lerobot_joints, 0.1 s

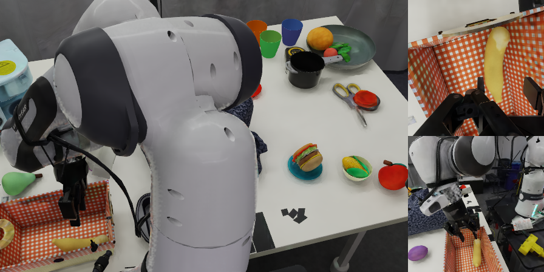R joints -27 17 46 -138 -2 137 -55, 392 186 118, -29 10 -95, -92 23 30, 52. Camera -175 33 965, 64 -17 -75, -25 -97 0
{"j1.pos": -26.7, "j2.pos": 17.1, "j3.pos": 46.1, "j4.pos": -137.8, "j5.pos": -2.0, "j6.pos": 136.5, "j7.pos": -54.8, "grip.pos": 59}

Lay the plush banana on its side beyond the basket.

{"j1.pos": -22.2, "j2.pos": 22.8, "j3.pos": 41.1, "j4.pos": -139.5, "j5.pos": -8.4, "j6.pos": 144.3, "j7.pos": -49.8, "grip.pos": 59}
